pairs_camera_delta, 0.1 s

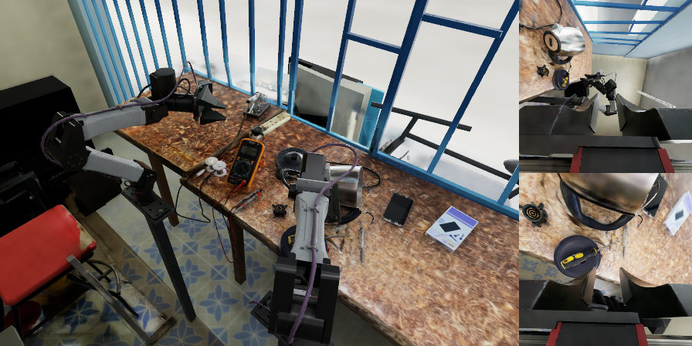R 184 130 871, 40 22 89, 92 -10 -39, 48. L -113 -185 952, 100 8 -2, 5 -75 -66, 34. Camera 853, 0 -72 -70

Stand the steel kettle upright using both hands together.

R: position x=+2 y=-19 z=+22 rotation rx=-2.9 ry=-15.4 rz=-18.2 grip=+1 | L: position x=+0 y=+0 z=+0 rotation rx=+0.1 ry=+0.0 rz=+0.0 grip=+1
